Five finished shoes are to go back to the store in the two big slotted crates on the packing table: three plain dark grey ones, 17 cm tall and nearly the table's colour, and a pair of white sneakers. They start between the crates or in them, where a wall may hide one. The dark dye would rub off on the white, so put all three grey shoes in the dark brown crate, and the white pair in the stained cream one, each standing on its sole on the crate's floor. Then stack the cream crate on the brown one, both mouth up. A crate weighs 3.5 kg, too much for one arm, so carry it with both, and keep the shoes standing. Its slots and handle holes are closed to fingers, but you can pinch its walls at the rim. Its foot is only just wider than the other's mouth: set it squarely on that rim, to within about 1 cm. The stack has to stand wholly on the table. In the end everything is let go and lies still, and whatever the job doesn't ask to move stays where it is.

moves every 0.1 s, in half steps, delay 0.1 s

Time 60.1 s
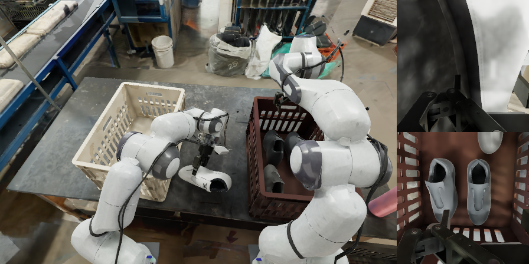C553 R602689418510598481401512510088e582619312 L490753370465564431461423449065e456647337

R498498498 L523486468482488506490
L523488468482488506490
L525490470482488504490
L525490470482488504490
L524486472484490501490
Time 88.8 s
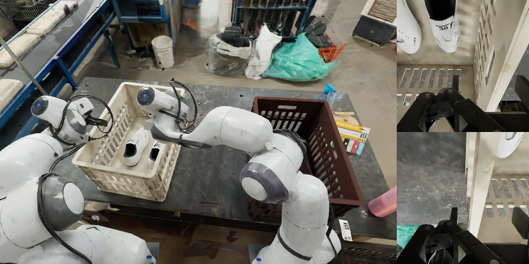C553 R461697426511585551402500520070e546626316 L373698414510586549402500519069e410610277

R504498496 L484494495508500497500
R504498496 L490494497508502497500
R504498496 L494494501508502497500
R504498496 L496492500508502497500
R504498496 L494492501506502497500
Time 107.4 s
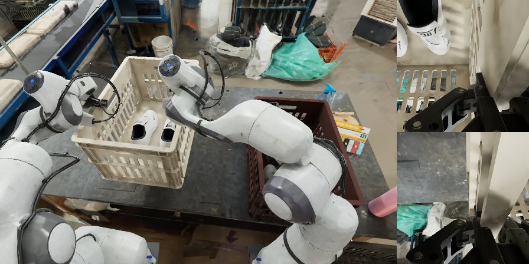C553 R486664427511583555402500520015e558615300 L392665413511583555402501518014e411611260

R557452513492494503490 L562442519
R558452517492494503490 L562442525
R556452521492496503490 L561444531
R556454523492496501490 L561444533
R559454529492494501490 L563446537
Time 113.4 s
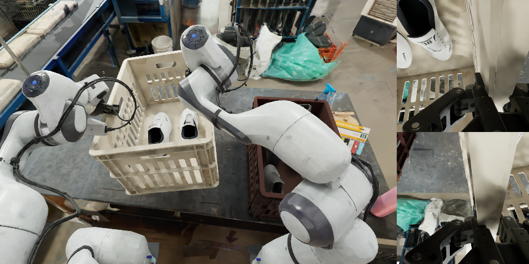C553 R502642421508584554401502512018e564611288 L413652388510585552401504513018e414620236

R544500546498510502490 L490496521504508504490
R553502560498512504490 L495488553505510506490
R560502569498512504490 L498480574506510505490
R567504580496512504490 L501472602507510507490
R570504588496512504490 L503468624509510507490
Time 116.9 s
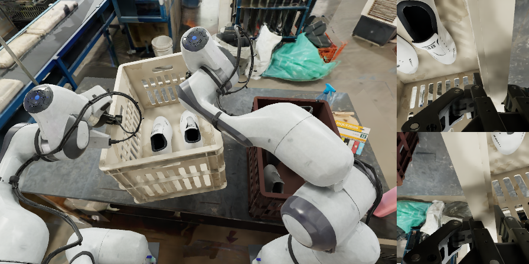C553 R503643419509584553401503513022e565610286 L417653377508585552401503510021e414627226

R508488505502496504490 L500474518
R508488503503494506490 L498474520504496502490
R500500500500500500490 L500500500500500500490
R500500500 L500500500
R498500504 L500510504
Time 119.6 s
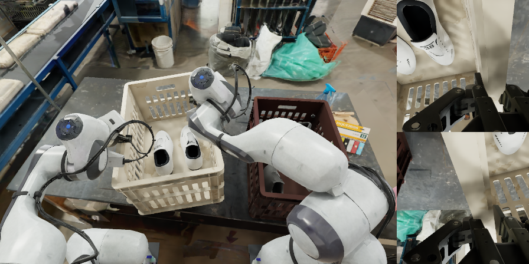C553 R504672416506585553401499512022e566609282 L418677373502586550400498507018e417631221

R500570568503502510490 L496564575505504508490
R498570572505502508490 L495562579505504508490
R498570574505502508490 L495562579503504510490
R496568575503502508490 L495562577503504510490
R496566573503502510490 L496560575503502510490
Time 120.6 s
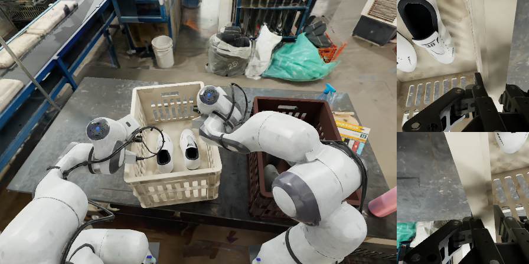C553 R506700430501584554401494511021e564613299 L419698389497586550400493507018e420617242

R492528549 L494546545504502504490
R492522545 L493542539504502504490
R491512539 L493532533504502504490
R491510533 L492528529504502504490
R490506529 L492524525504502504490
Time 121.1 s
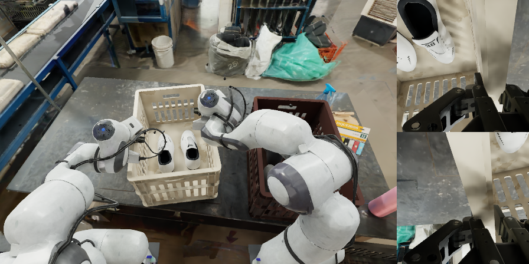C553 R506707434501584554401494511021e563616305 L419706393497587550400493507018e421613251

R490504527502504504490 L492522523504504504490
R490506527502504504490 L492524521504502504490
R490508525500504504490 L494526521504502504490
R490506525500504504490 L494528519504502504490
R492506525500504504490 L493528517504502504490
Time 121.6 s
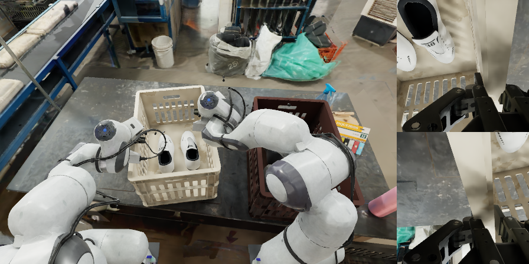C553 R506710435501584554401494511021e563616306 L419707394497587550401493507018e421612253

R492504523 L493524515504504504490
R492504521 L493522513504504504490
R490504519 L493520511504502504490
R490504519 L493520511504502504490
R491502517 L493520511504504504490
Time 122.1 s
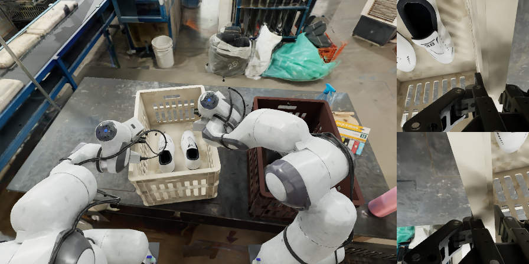C553 R506710436501584554401494511021e563617307 L419708395497586550401492507018e421612255

R491502515 L495518508
R493502513 L497516506
R495500510 L498512502
R497500506 L500508500
R498498504 L502506496
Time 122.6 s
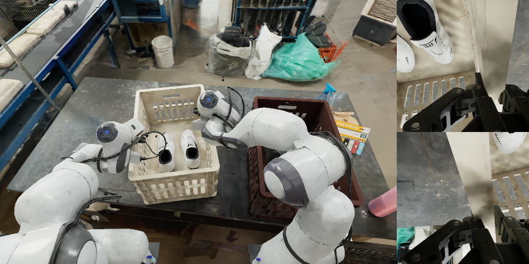C553 R505711437500584554401493512021e562617309 L418710397496586552401491507018e421611258

R498496502 L501504494
R498496502 L501504494
R498496502 L501504494
R498496502 L501504494
R498496502 L501504494
R498496502 L501504494
R498496502 L501504494
R498496502 L501504494
R498496502 L501504494
R498496502500502500539 L501504494500502500540
R498496502500502500539 L501504494500502500540
R498496502500502500539 L501504494500502500540
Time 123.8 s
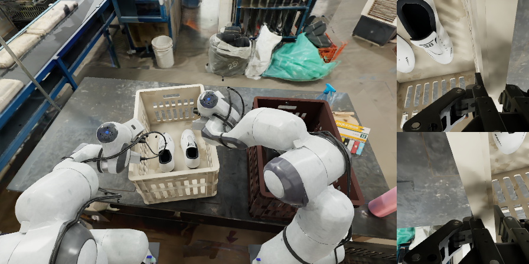C553 R505710438500584555401492512024e562618309 L418709398496584553401491507023e421611258

R501512490496500498532 L500526478492500501531
R503552464490498495520 L499550470486498499517
R504568455485498493508 L502556472484498499500
R503558462488498495500 L500546480488498499500
R502538476492498497500 L501530492492498499500
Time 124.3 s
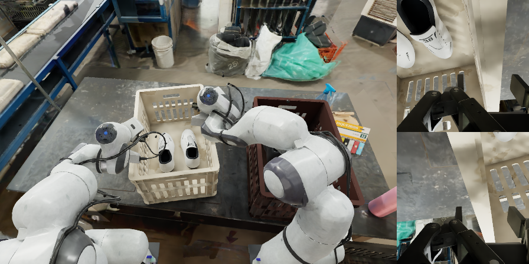C553 R505707440500583556401491513060e562618309 L418708397496584554401490508059e421611256

R501516490 L500516502
L501508506
R498496502 L501504510
R498496502 L501500510
R498496502 L501496510
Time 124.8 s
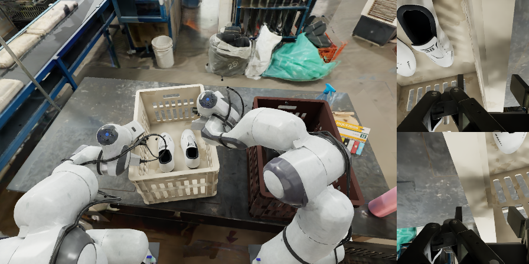C553 R505711438501584554401493513060e562618309 L418711395496586551401490509059e421611256

R498496502498490498500 L501494510504492496500
R498494500496482496500 L501494508507486491500
R498494500493472493500 L500494504509478487500
R500492500493466491500 L496494502513472485500
R500492500493466491500 L496496500513470485500
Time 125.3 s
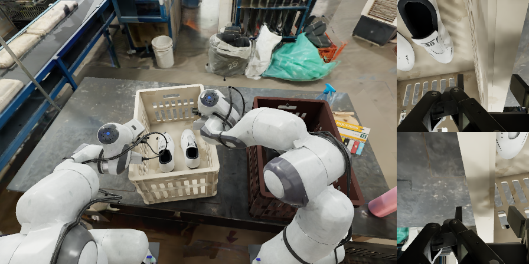C553 R505711437498585552400496504060e562618309 L419710397495585553400493502059e422611257

R500492500495468490500 L494500497513472487500
R500498502495478494480 L494508497509480491480
R499506506498488496480 L494514499507488493480
R499510508498494498480 L492516503504492496482
R497510508500496500494 L494514503504494496500
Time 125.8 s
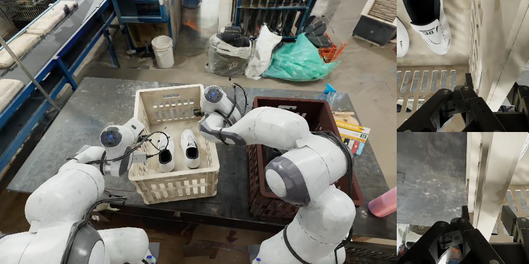C553 R505711437495587549401500489042e563618309 L419710398493583556400499490040e425611258

R497514512 L494516505504496498500
R495518514 L495514506
R495516516 L494510505
R495510516 L494506503
R495506516 L494502501
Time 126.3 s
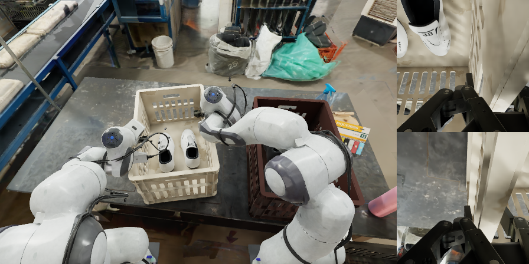C553 R505713437495588548401501489040e563618310 L418713399493583556401499490039e426610261

R495502516 L494498501
R495500516 L496498498
R495500516 L498500496
R497502514 L499502494
R497502512 L499502494
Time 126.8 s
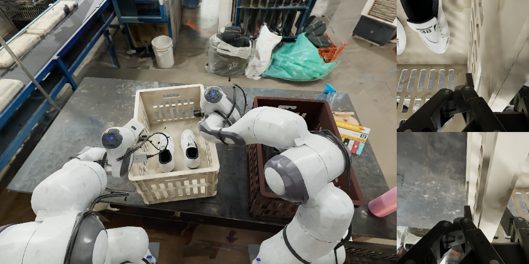C553 R504713438495587548401500488040e563618311 L418713399493582557401500488039e426610262

R499502508 L499502494
R500500504
hold
hold
hold
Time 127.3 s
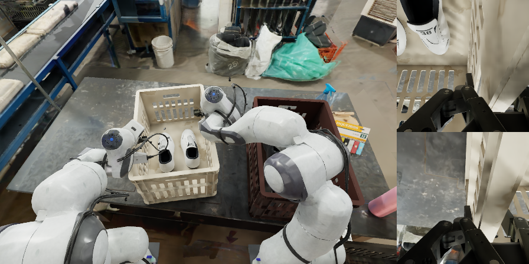C553 R504713439494587549401500487040e563619312 L418713399493582557401500488039e426610262

hold
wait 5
R502498498500502500473 L500496498500500500473
R502498498500502500473 L500496498500500500473
R502498498500502500473 L500496498500500500475
R502498498500502500488 L500498498500500500492
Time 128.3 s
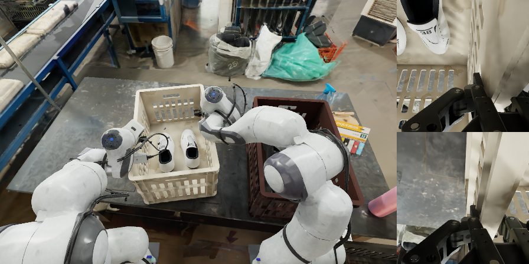C553 R504713439494587549401500487020e563619312 L418713399493582557401500488017e426610262

R500500496
hold
hold
hold
hold
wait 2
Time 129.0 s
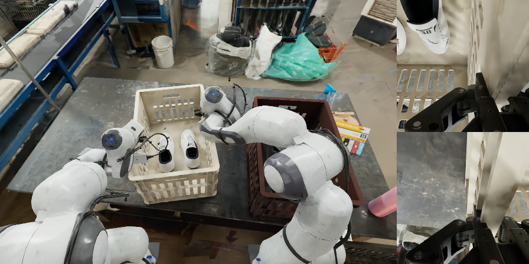C553 R504713439494587549401500488015e563619312 L418713399493582557401500488014e426610262

R500500496498500500485 L502498498500500500486
R500500496498500500485 L502498498500500500486
R500500496498500500485 L502498498500500500486
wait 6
R500488496 L502490498
R500478496 L502480498
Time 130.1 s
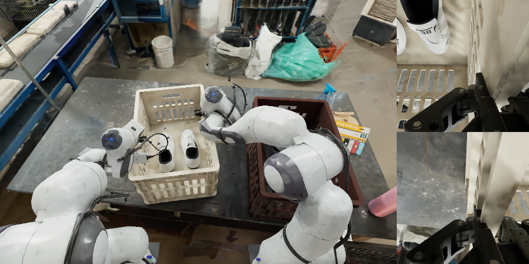C553 R504713439494587549401500488015e563619312 L418713399493582557401500488014e426610262

R500470498 L502472498
R500462500 L500466502
R498462504 L501466506
R499462508 L499466510
R499462510506496499490 L499466514
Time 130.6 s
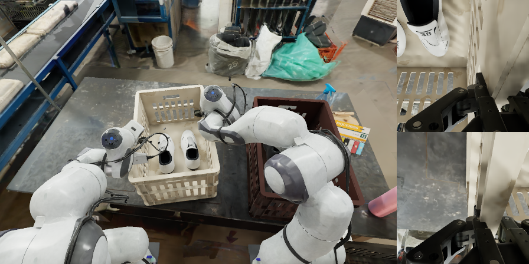C553 R504713437495588546401500490015e563619311 L418713397493583555401500487014e426611260

R499462512506496499490 L499466516506502499490
R499462512506496499490 L500466518506502499490
R499462512506496499490 L500466518506502499490
R499462514506496499490 L500466518506502501490
R497462514508496499490 L498466520506502501490
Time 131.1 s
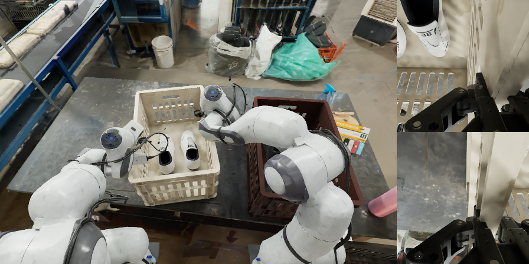C553 R505713437495589546401500489015e563618311 L418713396493584554401500487014e426611259

R497464516508498501490 L498466520508502501490
R497466516508498501490 L498466522508502501490
R497470514506500501490 L498468520506502501490
R497480512 L498476518506502501490
R499492508 L499486512
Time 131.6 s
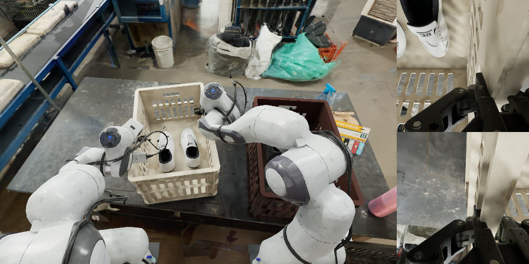C553 R504709438495588548401501488015e564618310 L418710397493583556401500488014e426611258

R498504504 L501496506
R500512500
R500512500 L502504500
R500512500 L502504500
R500512500 L502504500
R498512500 L502504500
R498510502
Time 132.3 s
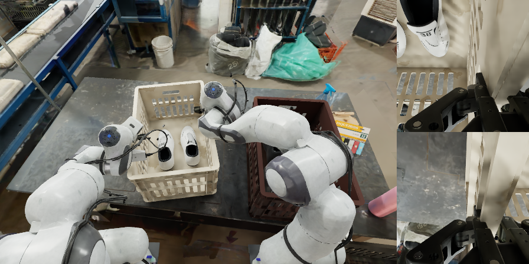C553 R504708439495587549401500488015e564618310 L417709398493582557401500488014e425611258

R498508502
R498504502
hold
R498498504
R498496504
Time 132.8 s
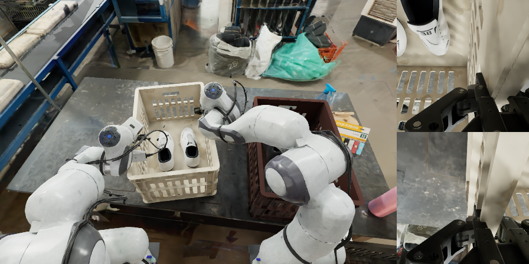C553 R505709438495588548401500488015e564618310 L418709398493582557401500488014e425611258

R498496504
R498496504
R498496504
R498496504
R498498502
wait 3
R498488500 L500492500
R498476500 L500480500
R498458500 L500462500
R498440500 L500444498
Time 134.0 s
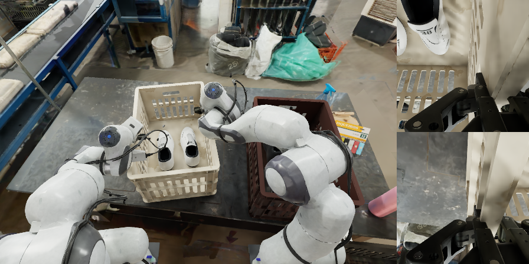C553 R505708439495587549401501488015e564618310 L418708399493581558401500488014e425611257

R500422496 L500424496
R501408490 L499410490
R502400482 L501400486
R502398478 L501398484
R504400474494500501490 L499400484
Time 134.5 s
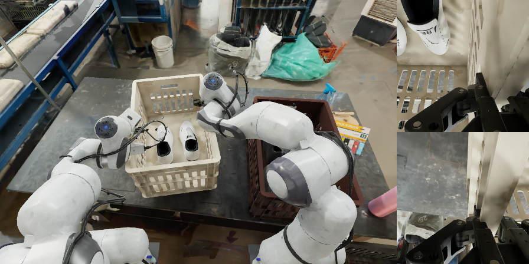C553 R504696442495586551401501488015e564617308 L418696400493581558401500487014e425612253

R502404474494502503490 L499402486
R502412474492502503490 L497408488496506500490
R502418474492502503490 L495414492496506500490
R502426474492502503490 L495420492494506501490
R502430476492502503490 L495426494494506499490
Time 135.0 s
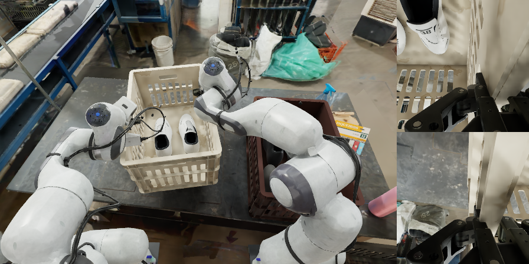C553 R505679441496586552401502489015e564615303 L418680400492581559401500487014e425615245

R502436478492502503490 L495432494494506499490
R500440478492500503490 L496436496496506498490
R500446480492500505490 L494444497496506498490
R498452480492500505490 L494448497496506498490
R498460480492500505490 L494454495496506498490
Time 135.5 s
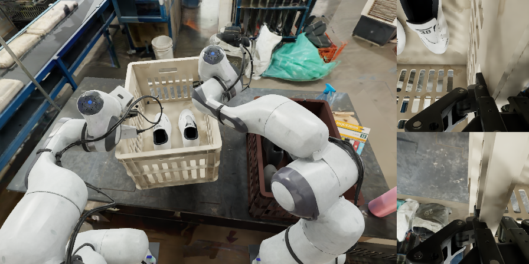C553 R505668440497585552400502491015e564614301 L418669400493581559401500488014e424616244

R498464480492498505490 L494460495494506499490
R498470480492498503490 L494466495494504499490
R498474482492498503490 L495470494494504499490
R498482482492498503490 L495478494496504498490
R498488482492498503490 L494484495496504500490
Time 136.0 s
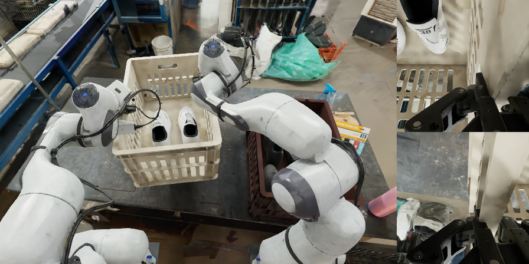C553 R505663440498585552400502492015e564614301 L418663400494581559401500489014e424616244

R496494482492498505490 L493490493496504500490
R496496482492498505490 L493492493496504500490
R496496482492498505490 L493492493496504500490
R496496482492498505490 L493492493496504500490
R497496484492498503490 L495492494496504498490
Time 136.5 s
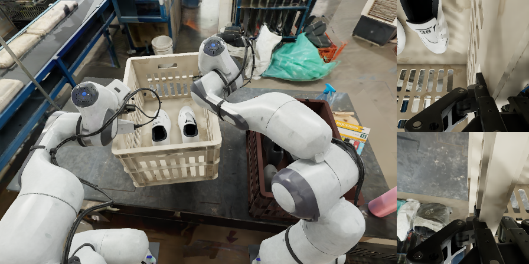C553 R505662439497586551400501492015e564614301 L418663400494581558401500489014e423616244

R499494488 L498494496
R501496494 L500496500
hold
hold
R500504504
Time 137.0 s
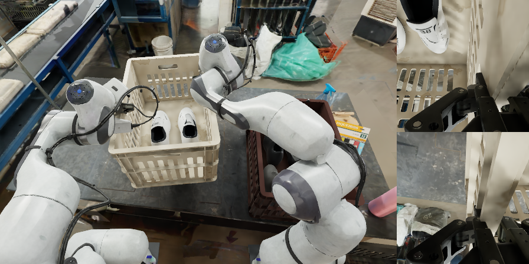C553 R505661437496587549400500491015e564614300 L417662399495582557400501491014e422616243

R500504504
R500504504
R500504504
R500504504
R500504504
R500504502
R498504502
R502494502 L502492504
R506484501 L506482505
R514466501500502500490 L511464509500502502490
R520450502 L515448513
R528434504502506500490 L522434518500504502490
R535426505502506500490 L526428526498504500490
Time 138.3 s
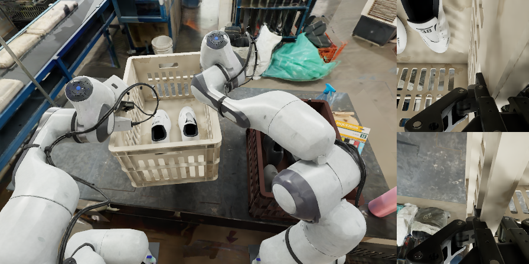C553 R506658438496588548400500491015e564614300 L418658400496582558400501492014e422616244

R543422506502508500490 L533426533498506500490
R549420508500508500490 L538426539498506500490
R557420511500508500490 L544428544498506502490
R562422515500508502490 L548428548498506502490
R566426518500508502490 L552432550498506502490
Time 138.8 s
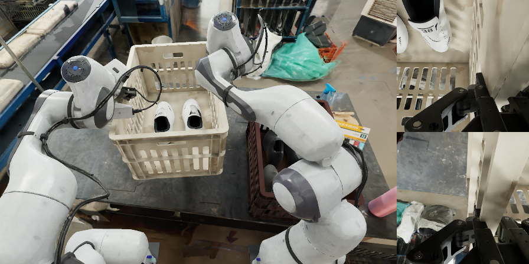C553 R514645438498587548400501494015e565613300 L425644403498581558400501496014e422614247

R568430520500508502490 L557436551496506502490
R584428525502508502490 L573434556496504500490
R599428530502508502490 L588432561496504500490
R603436531502508502490 L594442560496502500490
R603446531502506502490 L593454558496502498490
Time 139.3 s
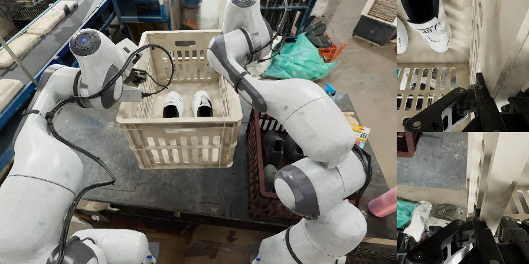C553 R528631440500588548400501499015e567614301 L438631408501581558400500502014e423612255

R593458530502506502490 L585466555
R589472528 L581476549498500500490
R587482527500506502490 L580482545
R582488525500504504490 L576486542498498502490
R586494521502506504490 L580490537
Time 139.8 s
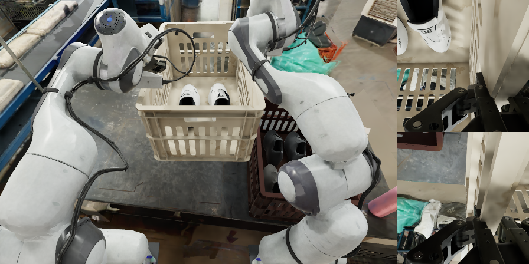C553 R548623441503588548400502503015e570614301 L456624414505582558400501506014e425610265

R588498516502506504490 L581492535500498502490
R589498512502506504490 L583494533
R593500504502506504490 L585496527500498502490
R594504498502506504490 L586496521
R592506492502506504490 L584498517500498504490
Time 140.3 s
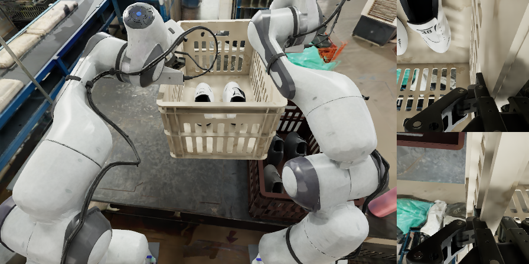C553 R565622442504588548400502504015e573613301 L473624416506582557400502508014e427609272

R591510486504508504490 L583498511
R591512480504508504490 L583500509500498504490
R587514480504508504490 L579500507
R586512478504506504490 L579500503502498502490
R586512476506506503490 L578500501
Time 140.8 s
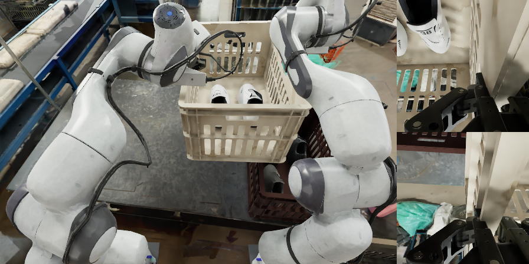C553 R583622438505588546400502506015e576612297 L490624413507583556401502511014e430609277

R584512477506506503490 L576498501
R584512475506506503490 L578498497504496504490
R584514471506506503490 L578498493502496504490
R580512473508506503490 L574498494502496504490
R580512471508506503490 L574498492504496504490
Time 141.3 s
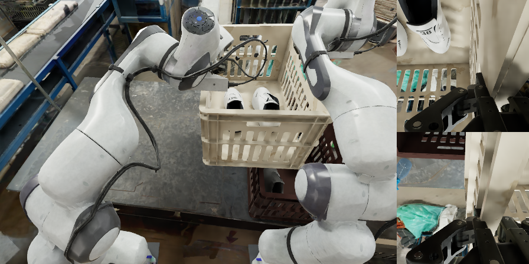C553 R599623431505589546400502508015e577611291 L506625408508583555401502512014e432609281

R582512469508506503490 L575498489504494502490
R580512469508504503490 L573498490504494502490
R580512469508504503490 L575498485504494502490
R579512467508504503490 L575498485504494502490
R576510469508504503490 L571498488504494502490
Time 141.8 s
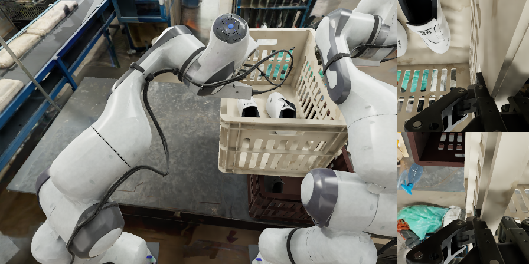C553 R615624422505589546400502508015e578610285 L522626400508583555401501513014e435610284

R578510469508504503490 L571498488504494502490
R578510469508504501490 L573498488504494502490
R576510471508504501490 L571496488504494504490
R578510471506504501490 L571498488506494503490
R578510471506504501490 L571498490506494501490
